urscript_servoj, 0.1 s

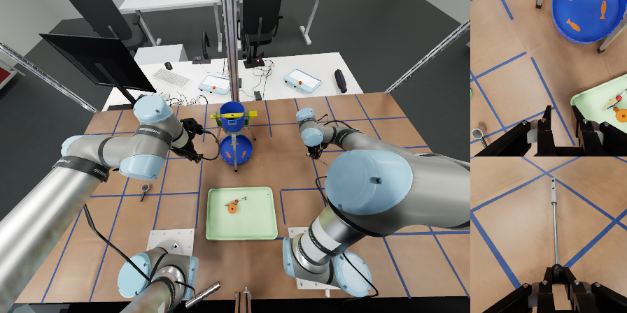R joints 79 -62 103 -112 -123 125, 502 -482 49, -38 -46 -80, -76 65 0, 18. L joints -97 -83 -107 -80 90 17, 418 190 272, 0 1 -100, -42 -91 -1, 29. Camera 182 -19 813, 41 4 -91, -2 -100 -5
servoj([1.3767, -1.0773, 1.7986, -1.9541, -2.1383, 2.1747]) # right
rq_move(203) # right
servoj([-1.6978, -1.4553, -1.8612, -1.3950, 1.5790, 0.3045]) # left
rq_move(172) # left

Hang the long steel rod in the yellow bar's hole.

servoj([1.4320, -1.2503, 1.7709, -1.9019, -1.9927, 2.1712]) # right
rq_move(255) # right
rq_move(170) # left
